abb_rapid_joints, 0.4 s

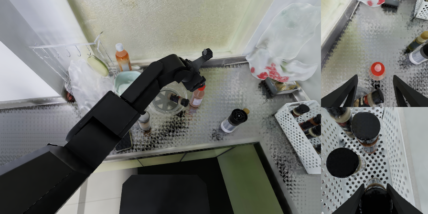R joints 20 64 3 -58 -61 27 22, 372 -649 93, 50 -1 -87, -1 -100 0, 35. L joints 35 1 -40 70 25 -27 -54, 596 -127 191, 30 -64 -70, -91 -42 0, 56. Torso joints 0. Base. Camera 218 25 639, 49 0 -87, 0 -100 0
T_ROB_R: MoveAbsJ [19.6,64.4,3.3,-57.5,-60.9,27.2,22.3], vmax, fine, tool0;
T_ROB_R: g_MoveTo 35.2;
T_ROB_L: MoveAbsJ [34.8,1.0,-40.2,70.2,24.9,-26.7,-53.6], vmax, fine, tool0;
T_ROB_L: g_MoveTo 55.6;
Set_torso [0.0];
Set_base [0.0,0.0,0.0];

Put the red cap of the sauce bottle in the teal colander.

T_ROB_R: g_MoveTo 0.0;
T_ROB_L: MoveAbsJ [35.1,2.1,-41.2,67.0,23.5,-26.6,-49.6], vmax, fine, tool0;
T_ROB_L: g_MoveTo 55.8;
